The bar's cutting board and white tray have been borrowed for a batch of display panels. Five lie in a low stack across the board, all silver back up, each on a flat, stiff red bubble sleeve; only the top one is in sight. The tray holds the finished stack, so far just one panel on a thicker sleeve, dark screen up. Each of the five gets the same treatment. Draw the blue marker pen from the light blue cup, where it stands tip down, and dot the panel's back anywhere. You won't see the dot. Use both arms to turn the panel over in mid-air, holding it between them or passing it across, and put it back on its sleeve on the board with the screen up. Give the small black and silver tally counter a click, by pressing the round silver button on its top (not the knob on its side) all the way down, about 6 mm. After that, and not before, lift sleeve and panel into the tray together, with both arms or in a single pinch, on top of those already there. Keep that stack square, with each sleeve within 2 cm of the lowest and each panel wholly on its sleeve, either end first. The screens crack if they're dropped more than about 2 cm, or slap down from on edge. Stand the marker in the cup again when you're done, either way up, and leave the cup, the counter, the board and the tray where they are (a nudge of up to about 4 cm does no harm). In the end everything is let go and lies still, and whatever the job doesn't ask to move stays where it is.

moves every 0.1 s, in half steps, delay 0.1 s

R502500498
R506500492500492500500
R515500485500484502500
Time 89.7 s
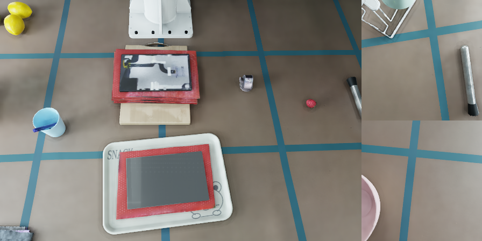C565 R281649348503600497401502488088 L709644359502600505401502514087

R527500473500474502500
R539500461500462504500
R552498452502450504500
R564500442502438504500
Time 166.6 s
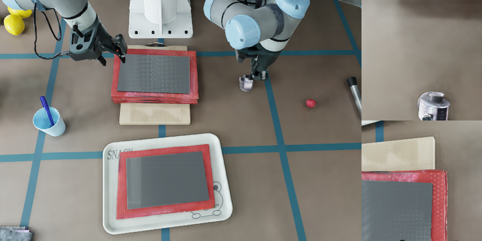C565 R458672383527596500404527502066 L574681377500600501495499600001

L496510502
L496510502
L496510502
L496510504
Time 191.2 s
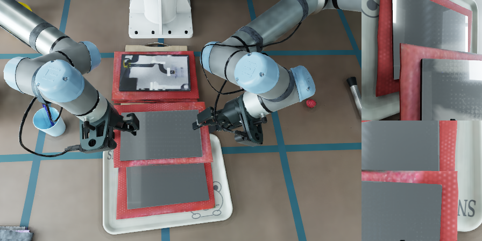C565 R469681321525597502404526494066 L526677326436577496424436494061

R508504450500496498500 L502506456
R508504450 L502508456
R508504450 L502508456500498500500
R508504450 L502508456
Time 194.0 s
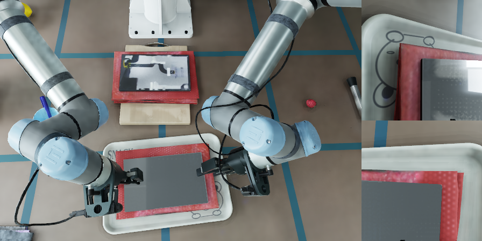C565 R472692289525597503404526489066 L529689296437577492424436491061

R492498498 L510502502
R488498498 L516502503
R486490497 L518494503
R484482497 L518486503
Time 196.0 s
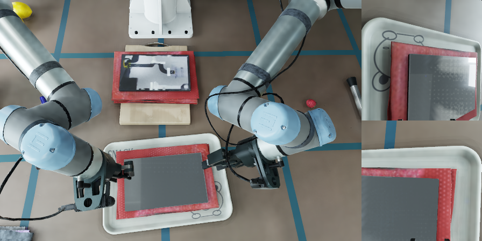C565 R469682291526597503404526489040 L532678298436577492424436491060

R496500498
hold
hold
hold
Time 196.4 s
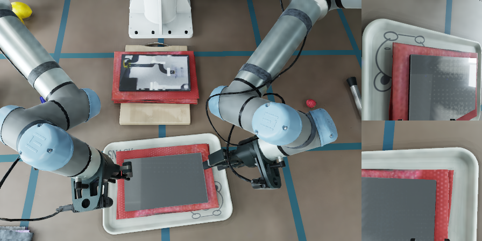C565 R469681290526597503404526489040 L532678298436577492424436491060

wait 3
L496498500
R498500504 L496498500
R490500512500500502500
R473500523500500504500
R453498538500502506500
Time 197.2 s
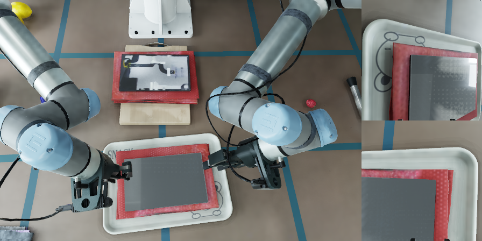C565 R468681291526597502404526489040 L532678298436577492424436491060

R432496557500502510500
R411492579500504512500
R392486598499504514500
R376476615499504516500
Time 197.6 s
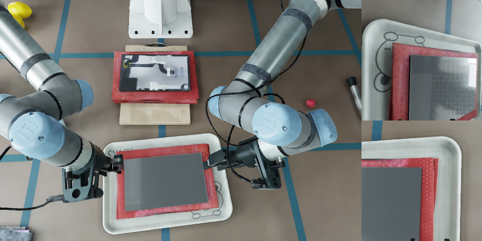C565 R459681297522598502403522491040 L532678298436577492424436491060

R363464633499506516500
R352450649499506518500
R346436660499506518500
R344424668499504520500
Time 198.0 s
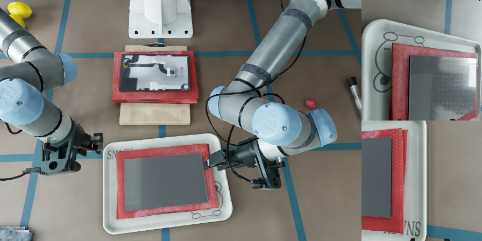C565 R442676313515599501401515493040 L532678298436577492424436491060

R345416672499504520500
R349408672499504518500
R360406667499504518500
R372408655499504516500
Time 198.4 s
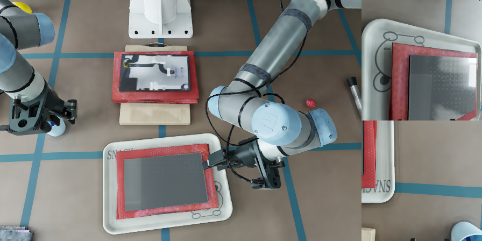C565 R424666333507600500400507495040 L532678298436577492424436491060

R389414638499502514500
R410426613500502512500
R435444584500502508500
R460464555
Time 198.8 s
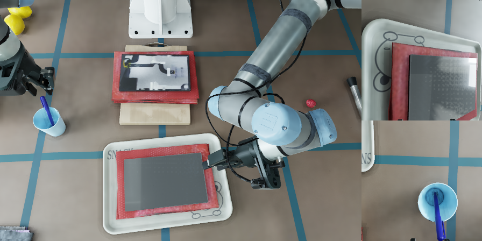C565 R411656349501600500400501496040 L532678298436577492424436491060

R477480533
R489490518
R496494510
R498498506
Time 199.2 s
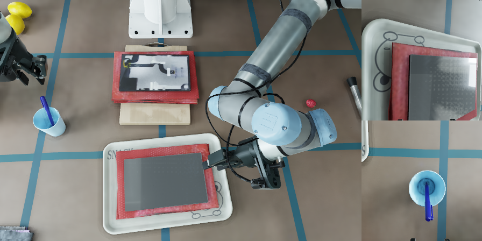C565 R408654352500600500400500496040 L532678298436577492424436491060

R500498504
hold
hold
hold
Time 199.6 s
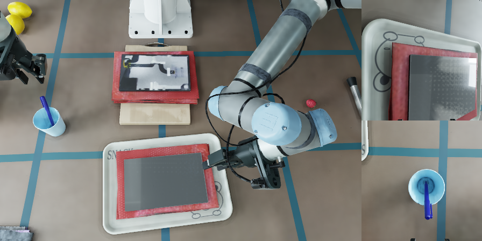C565 R408654353500600500400500496040 L532678298436577492424436491060

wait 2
R500510498 L500500508
R500520496500498500500 L499500514
R498530494 L497498520
R498538492 L495498524500500498500
R498542492 L495498526
R498544492500496500500 L495498526500502496500
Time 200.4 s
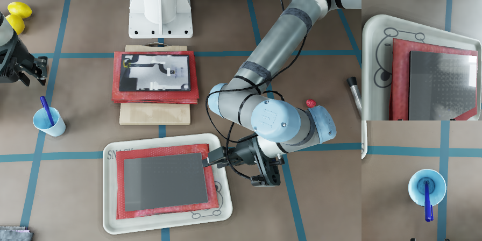C565 R408657352500600500400500496040 L532678301437577492423436491060

R498544492 L495498528
R496544492 L495498528
R496544490 L495498528500502496500
R496544490 L495498528
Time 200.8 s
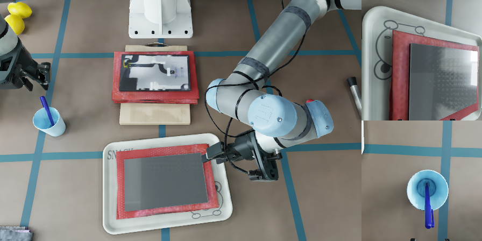C565 R408662351500600500400500494040 L531678304438578493423437492060

R498542488 L495498528
R499542486 L495496528
R499542484 L495496526500502496500
R501540482 L495496526
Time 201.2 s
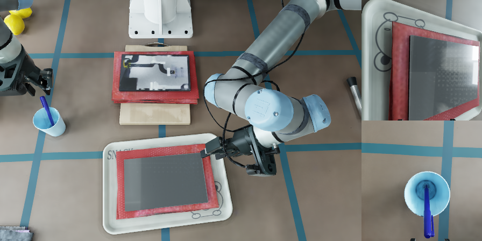C565 R407667350500600500400500494040 L531677307439579493422438492060

R501536482 L495498526
R503532482 L495498528
R503526484 L495498528500500496500
R503522486 L495498528
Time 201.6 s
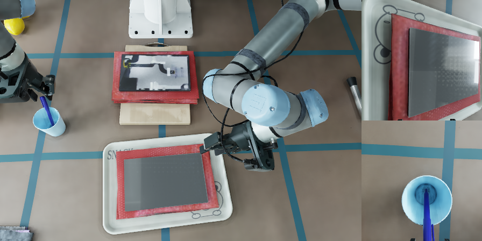C565 R408671348500600500400500494040 L530677310440580494421439492060

R500518490500498500460 L495498528
R500512492500498500460 L495496528500502496500
R500508494500498500460 L495496528
R500504496 L495496528
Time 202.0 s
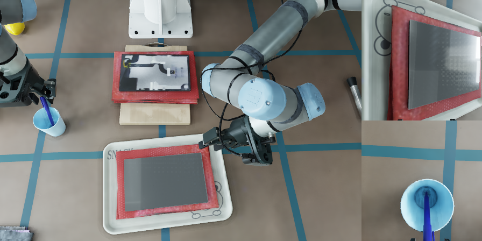C565 R408673347500600500400500494028 L530677314441580494420441492060

R500502498500498500472 L495498528500502496500
R500502498500500500487 L495498526
R500502498500500500488 L495498526
R500502498500500500488 L495498526
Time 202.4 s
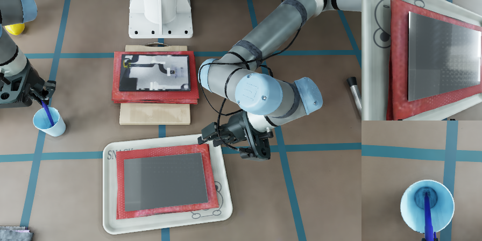C565 R408673347500600500400500493012 L530677317442581495419442493060

R500490500500500500488 L495496528500502496500
R500480500 L495496528
R498468500 L495496528
R500458500 L495498528
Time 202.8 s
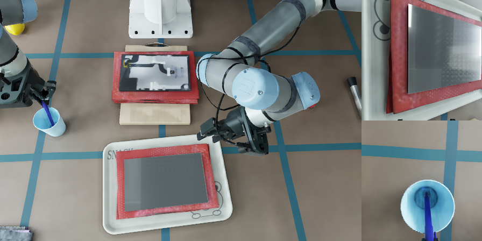C565 R408673347500600500400500493012 L529676320443582495418443493060

R500454498 L495498528500502496500
R500452500 L495498528
R500452500 L495498528
R500450500 L495496528
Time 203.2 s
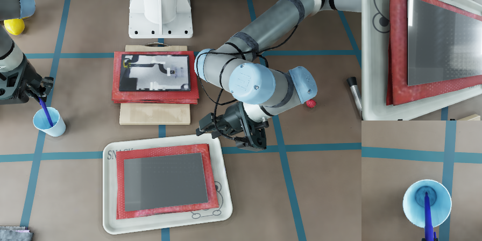C565 R408668347500600500400500493012 L529676323444583495417444493060

R500450498 L495496526500502496500
R500450498 L495496526
R500450498 L495496526
R498450498 L495498528
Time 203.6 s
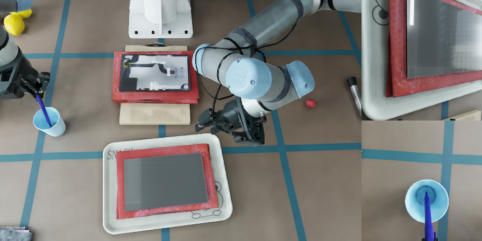C565 R408662347500600500400500493012 L528676326445584496417445494060

R498450500 L495498528500502496500
R498452500 L495498528
R500462500 L497498522
R500464500 L497498520
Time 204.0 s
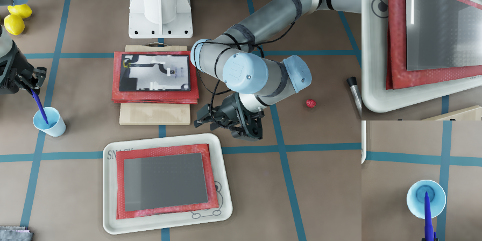C565 R408657347500600500400500493012 L528676330446584496416446494060

R500466500 L497498518
R500468500 L497498516
R500468498 L495498516500500498500
R500470498 L495498516
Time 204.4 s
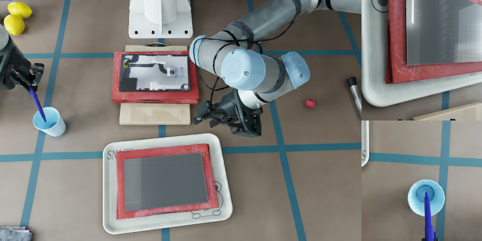C565 R408653347500600500400500493012 L527675332447585496416447494060

R500470498 L495498516
R498474500 L497498514
R498476500 L498498512500502498500
R498478500 L498498512
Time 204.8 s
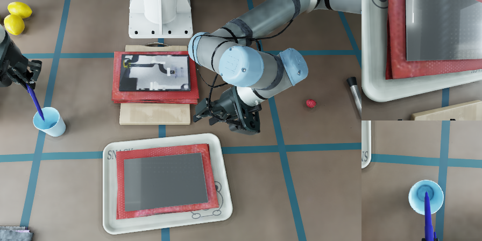C565 R408650347500600500400500493012 L527675333447585497415447494060

R500478500 L498498510
R500480500 L498498510
R500480500 L498498510
R500482500 L498498508
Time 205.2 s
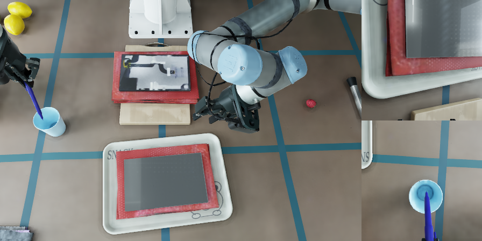C565 R408648347500600500400500493012 L527675335448585497415448495060

R500484498 L498498508
R500486498 L498498504
R498488498
R498488500
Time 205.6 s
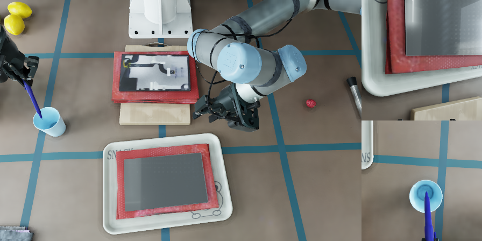C565 R408647347500600500400500493012 L527675335448585497415448495060

R498488500
R500488500
R500488500
R500488500
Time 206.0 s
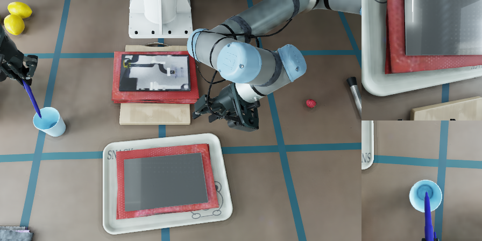C565 R408646347500600500400500493012 L527675335448585497415448495060

R500488500
R500488500
R500488500
R498488500
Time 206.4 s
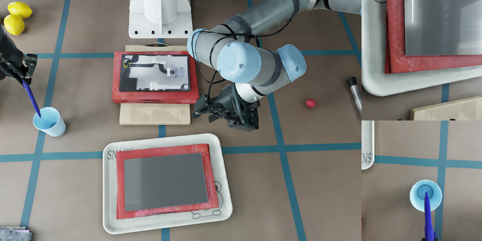C565 R408645347500600500400500493012 L527675335448585497415448495060

R498490500
R498492498
R500492498
R500494498
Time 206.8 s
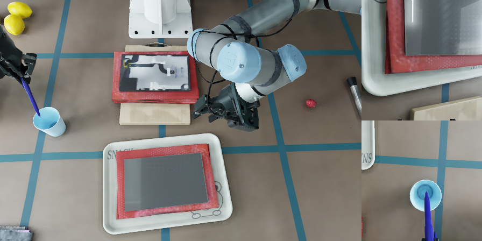C565 R408644347500600500400500493012 L527675335448585497415448495060

R500496500
hold
hold
hold
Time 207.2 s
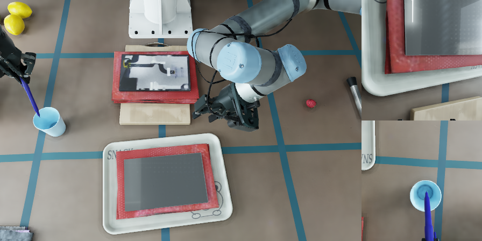C565 R408644346500600500400500493012 L527675335448585497415448495060

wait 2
R516506507
R563522524502500502490
R630540555502500504490
R704558598502500506490
R679552589
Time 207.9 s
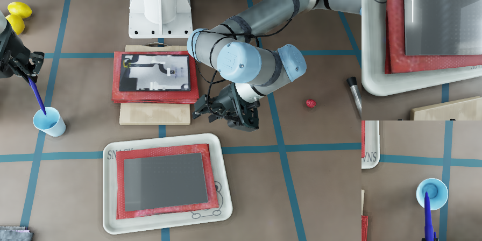C565 R417646350499600500400499494012 L527675335448585497415448495060

R717554624500502504490
R740552657500502500490
R695540633
R706534656500504496490
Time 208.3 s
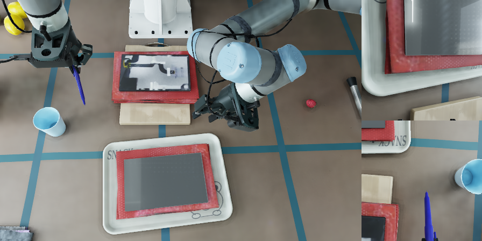C565 R443653365498600500400498494012 L527675335448585497415448495060

R688524657500504496490
R659516640
R614510604
R572506567
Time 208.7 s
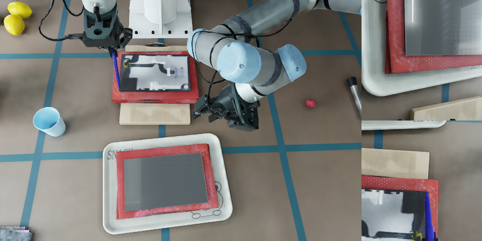C565 R464656382499600500400499496012 L527675335448585497415448495060

R539504537
R519502519
R510502510
R506502506
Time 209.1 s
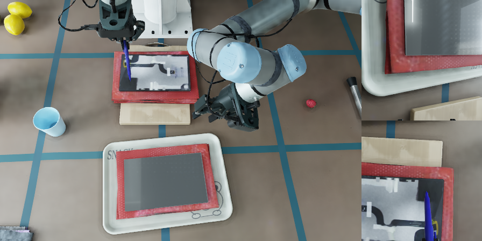C565 R469656386500600500400500496012 L527675335448585497415448495060

R504502504
hold
hold
hold
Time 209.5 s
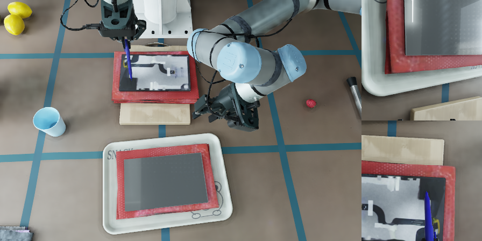C565 R469656387499600500400499496012 L527675335448585497415448495060

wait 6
R498506498
R498512498
R498518498
R500522498
R500524500
R500524500
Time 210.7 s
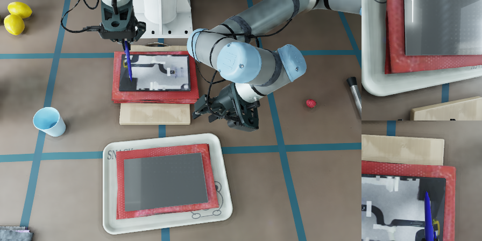C565 R469658386500600500400500496012 L527675335448585497415448495060

R502522502
R502520502
R502514502
R502510502
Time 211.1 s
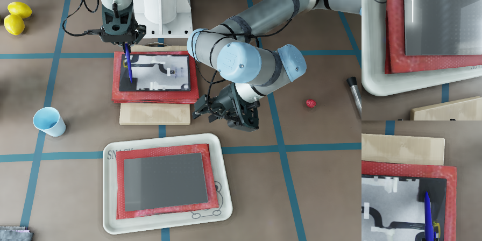C565 R469660386500600500400500496012 L527675335448585497415448495060

R500506502
R500506502
R498494502
R498484502
R498472502
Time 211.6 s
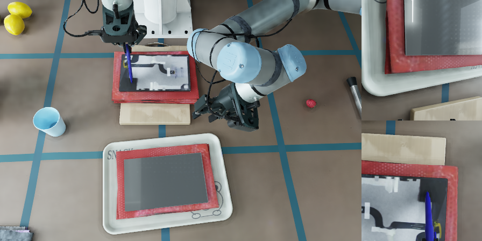C565 R469661386500600500400500496012 L527675335448585497415448495060

R500462502
R502454500
R502452500
R502464500
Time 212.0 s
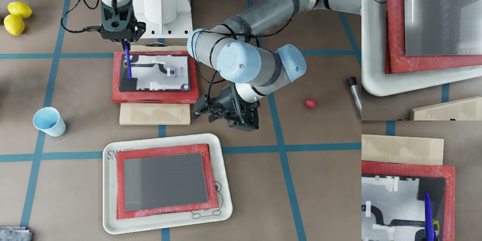C565 R469656387499600500400499496012 L527675335448585497415448495060

R502474500
R502484500
R502490500
R502494500
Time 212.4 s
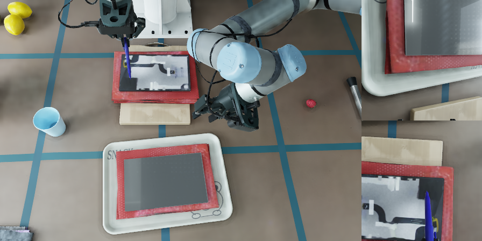C565 R469653387499600500400499496012 L527675335448585497415448495060

R502496500
hold
hold
hold
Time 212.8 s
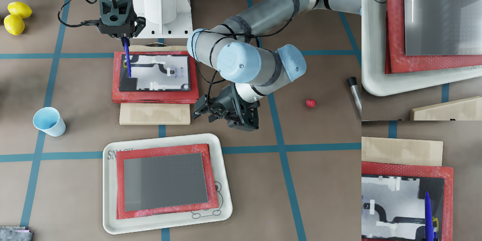C565 R469653387500600500400500496012 L527675335448585497415448495060

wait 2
R485502485
R444504446502498502490
R382504391504498506490
R314500339506498506490
R333500360506498506490
R292488340508500504490
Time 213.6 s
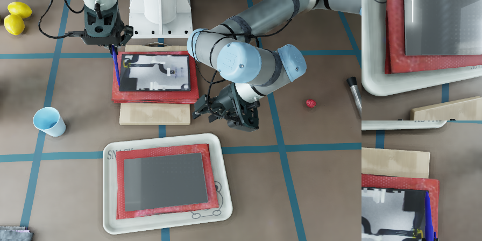C565 R455653373497600502400498495012 L527675335448585497415448495060

R262476337508500500490
R305478371508500500490
R287468374508502496490
R300464394506502494490
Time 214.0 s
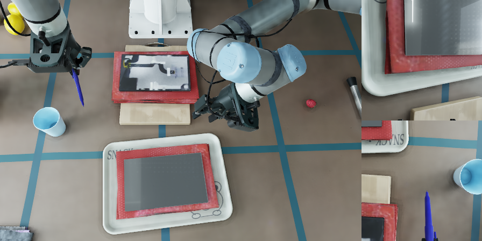C565 R430650355497600505400497495012 L527675335448585497415448495060

R327466415504502492490
R376474441504502494490
R421484465
R457492482
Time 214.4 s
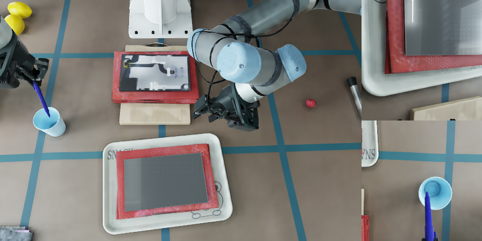C565 R411646346500600507400500496012 L527675335448585497415448495060

R478498491
R488500498
R494502500
R496502500
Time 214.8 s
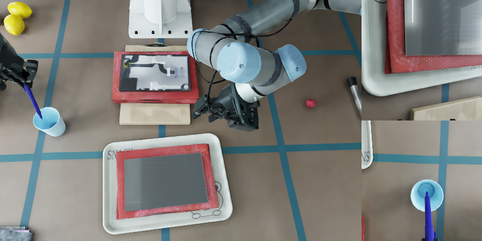C565 R409646345500600507400500496012 L527675335448585497415448495060

hold
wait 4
R502512500 L500500506500500498500
R502522500 L500500512
R502534500 L497500518
